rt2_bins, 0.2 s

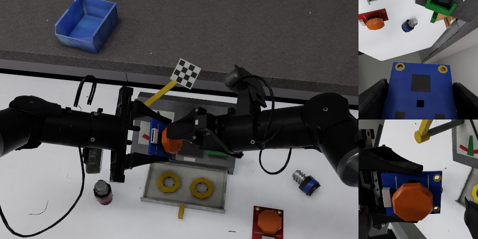R 366 -4 217, 10 84 -53, 36 -53 -77, 89. L 366 47 193, 26 -87 -42, 93 10 35, 60. Camera 18 -46 758, 57 10 -81, 18 -98 0

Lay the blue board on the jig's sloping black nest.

0 128 128 128 128 128 128 24 128 128 128 128 128 128 205
